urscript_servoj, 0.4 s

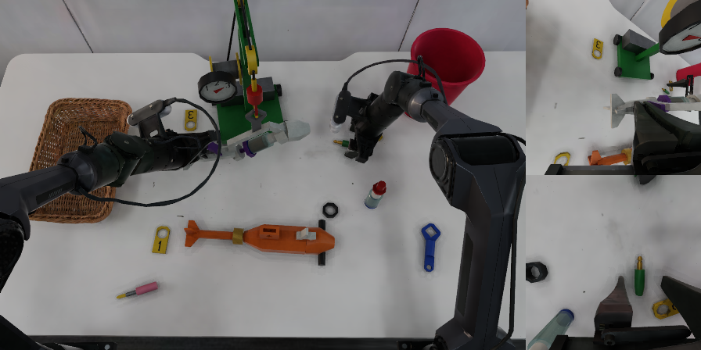R joints 4 136 -97 17 48 -82, 468 -223 19, 7 25 -97, 96 -27 0, 62. L joints -21 105 -53 -68 12 29, 390 110 133, 49 -39 -78, 12 -86 50, 6. Camera -8 -24 853, 43 1 -90, -1 -100 -2
servoj([0.0611, 2.3809, -1.6880, 0.2905, 0.8436, -1.4231]) # right
rq_move(97) # right
servoj([-0.3709, 1.8314, -0.9299, -1.1867, 0.2017, 0.5033]) # left
rq_move(240) # left

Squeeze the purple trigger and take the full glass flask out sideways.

servoj([0.0956, 2.1702, -1.4441, 0.3031, 0.6819, -1.1262]) # right
rq_move(96) # right
rq_move(255) # left
